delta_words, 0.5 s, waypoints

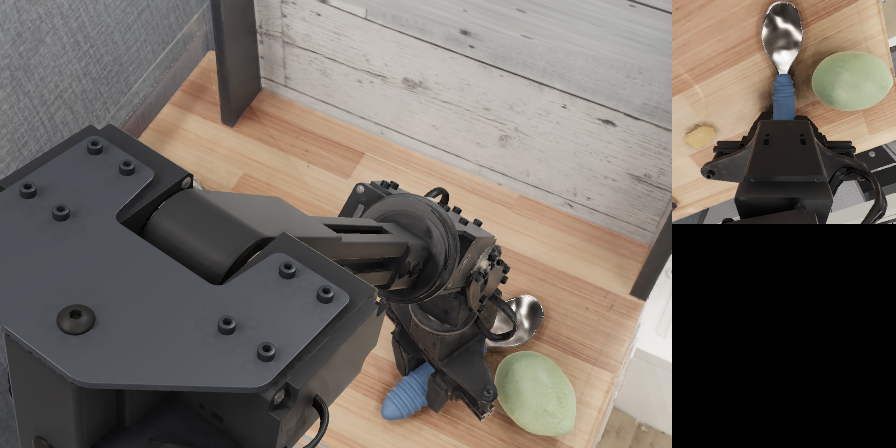R 61 588 276, 1 100 0, 60 -1 -80, 23. Camera 606, 0 83 56, 100 0 0

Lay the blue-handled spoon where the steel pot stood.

R left 2 up 35 away 3 cw 1 close 23
